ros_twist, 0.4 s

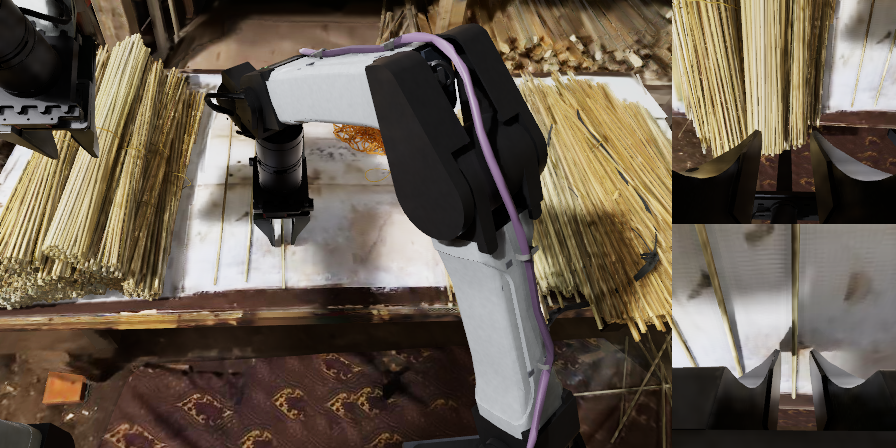R 337 4 18, 12 2 -99, 0 -100 -2, 23. L 326 225 215, 43 1 -90, 0 -100 -1, 39. Camera -75 -4 571, 61 -11 -79, -10 -99 6

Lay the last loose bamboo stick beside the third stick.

right_twist: {linear: {x: -0.017, y: -0.030, z: 0.115}, angular: {x: -0.03, y: 0.01, z: 0.00}}
right_gripper: {position: 0.024}
left_twist: {linear: {x: 0.000, y: -0.001, z: -0.001}, angular: {x: 0.00, y: 0.00, z: -0.01}}
left_gripper: {position: 0.041}
